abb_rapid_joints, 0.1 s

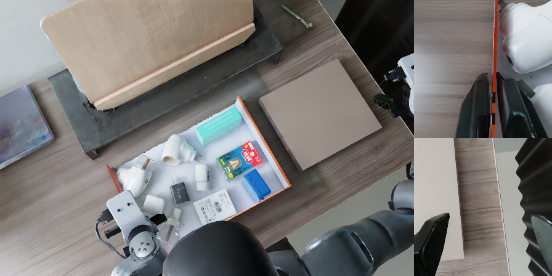R joints -9 -67 -26 39 18 41 59, 199 -477 85, 53 -5 -85, -11 -99 -1, 75. L joints -15 36 -32 -32 -68 36 67, 252 112 23, 71 5 -71, 4 -100 -3, 7. Camera 90 13 975, 22 -11 -97, -46 -89 0
T_ROB_R: MoveAbsJ [-9.1,-67.0,-26.4,39.0,17.8,41.0,59.1], vmax, fine, tool0;
T_ROB_R: g_MoveTo 74.9;
T_ROB_L: MoveAbsJ [-14.5,36.3,-31.5,-32.5,-67.9,36.0,66.9], vmax, fine, tool0;
T_ROB_L: g_MoveTo 7.1;

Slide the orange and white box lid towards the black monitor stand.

T_ROB_R: g_MoveTo 75.5;
T_ROB_L: MoveAbsJ [-14.0,33.9,-32.4,-32.8,-66.6,37.1,67.0], vmax, fine, tool0;
T_ROB_L: g_MoveTo 6.5;
